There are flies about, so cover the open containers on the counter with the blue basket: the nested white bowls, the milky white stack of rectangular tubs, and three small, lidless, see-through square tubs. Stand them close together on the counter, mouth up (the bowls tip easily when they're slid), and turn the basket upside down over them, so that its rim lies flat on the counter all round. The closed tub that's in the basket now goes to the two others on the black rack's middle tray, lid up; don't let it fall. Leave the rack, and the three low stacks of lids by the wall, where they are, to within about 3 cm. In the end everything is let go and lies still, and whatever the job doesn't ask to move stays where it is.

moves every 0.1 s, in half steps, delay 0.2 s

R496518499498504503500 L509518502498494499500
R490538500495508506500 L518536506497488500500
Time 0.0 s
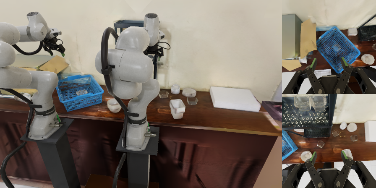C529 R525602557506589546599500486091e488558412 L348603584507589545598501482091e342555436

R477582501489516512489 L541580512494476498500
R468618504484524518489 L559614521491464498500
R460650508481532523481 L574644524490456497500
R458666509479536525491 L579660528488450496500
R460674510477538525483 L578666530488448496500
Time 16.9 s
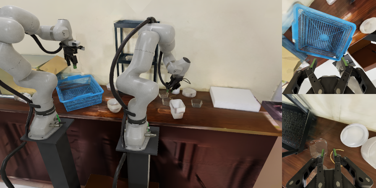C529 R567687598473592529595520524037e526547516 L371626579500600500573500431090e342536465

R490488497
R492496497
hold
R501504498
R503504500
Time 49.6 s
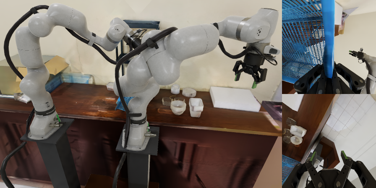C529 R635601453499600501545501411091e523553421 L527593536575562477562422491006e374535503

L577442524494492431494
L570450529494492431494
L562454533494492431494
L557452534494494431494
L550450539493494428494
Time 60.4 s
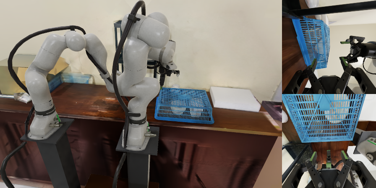C529 R541653550486599502486500401091e508533452 L526664554598511486511401499091e402561528

hold
hold
hold
hold
hold
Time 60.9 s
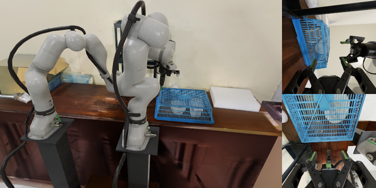C529 R541653550486599502486500401091e508533452 L526664553598511486511401499091e402561528

hold
hold
hold
hold
hold
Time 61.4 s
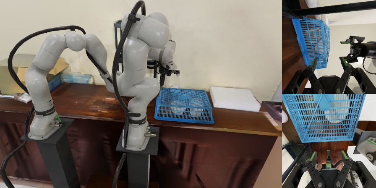C529 R541653550486599502486500401091e508533452 L526664553598510486510401499091e402561528

done
